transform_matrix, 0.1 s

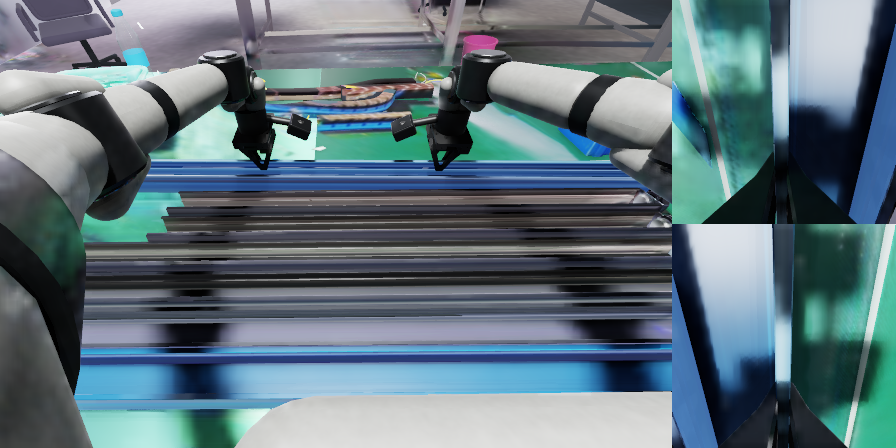R 640 -151 50, 6 0 -100, 100 -3 6, 5. L 650 220 54, 7 -1 -100, -100 3 -7, 5. Base. Camera 65 61 463, 70 1 -71, -1 -100 -2
right matrix: 0.028 0.998 0.061 0.640 1.000 -0.028 -0.003 -0.151 -0.002 0.061 -0.998 0.050; gripper: 0.005
left matrix: -0.033 -0.997 0.066 0.650 -0.999 0.033 -0.007 0.220 0.005 -0.066 -0.998 0.054; gripper: 0.005
base: 0.000 0.000 0.000

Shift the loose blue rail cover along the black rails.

right matrix: 0.028 0.998 0.062 0.639 1.000 -0.028 -0.004 -0.139 -0.002 0.062 -0.998 0.049; gripper: 0.000
left matrix: -0.031 -0.997 0.065 0.649 -1.000 0.031 -0.008 0.233 0.006 -0.065 -0.998 0.053; gripper: 0.000
base: 0.000 0.000 0.001
